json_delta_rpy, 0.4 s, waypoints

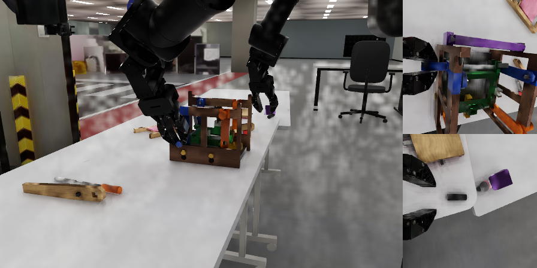R 298 -534 49, -14 -48 -86, -96 27 0, 39. L 464 56 73, -20 -49 -85, -98 3 21, 16. Camera 174 842 318, 27 -92 -27, -96 -28 0

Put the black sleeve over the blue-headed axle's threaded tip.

{"right": {"position": {"x": -9.3, "y": -39.2, "z": -15.0}, "rotation": {"roll": 0.1, "pitch": -0.2, "yaw": 0.1}, "grip": 0.42}, "left": {"position": {"x": 0.0, "y": 0.0, "z": 0.1}, "rotation": {"roll": -0.1, "pitch": 0.0, "yaw": 0.1}, "grip": 0.00}}
